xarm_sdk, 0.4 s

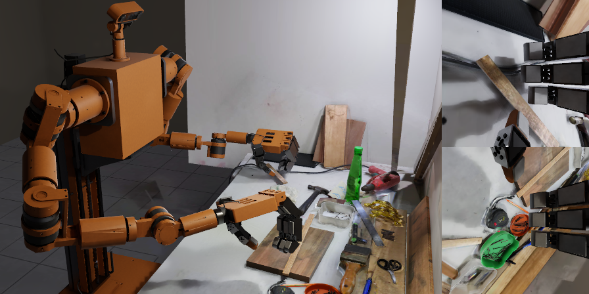R 616 -270 129, 14 -11 -98, -98 15 -15, 44, tips -133 -53 131, -142 -102 131, -120 -130 129, -98 -156 116. L 468 478 30, -9 14 -99, 67 74 5, 20, tips -133 65 124, -124 96 117, -92 114 119, -69 139 108. Base. Camera 921 -1450 861, -32 88 -34, 94 35 0
right.set_servo_cartesian([616.3, -269.9, 129.3, -171.2, -4.9, -99.5])
right.set_gripper_position(325)
right.move_thumb(-132.6, -52.9, 131.3)
right.move_index(-141.9, -101.7, 130.9)
right.move_middle(-120.0, -130.3, 128.9)
right.move_ring(-98.1, -156.4, 116.2)
left.set_servo_cartesian([468.2, 478.1, 29.9, 177.4, -9.5, 138.2])
left.set_gripper_position(144)
left.move_thumb(-132.6, 64.8, 124.2)
left.move_index(-124.5, 95.9, 116.8)
left.move_middle(-91.9, 114.0, 118.9)
left.move_ring(-69.4, 139.0, 108.0)
base.move(0.0, 0.0, 0.0)

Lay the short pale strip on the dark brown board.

right.set_gripper_position(318)
right.move_thumb(-132.4, -52.2, 132.0)
right.move_index(-141.4, -101.3, 130.9)
right.move_middle(-119.3, -129.8, 128.9)
right.move_ring(-97.7, -156.0, 116.2)
left.set_servo_cartesian([448.5, 472.6, 30.2, 177.7, -8.9, 137.0])
left.set_gripper_position(138)
left.move_thumb(-132.3, 64.2, 124.9)
left.move_index(-124.8, 96.3, 116.9)
left.move_middle(-91.8, 113.9, 118.9)
left.move_ring(-69.2, 138.7, 108.0)
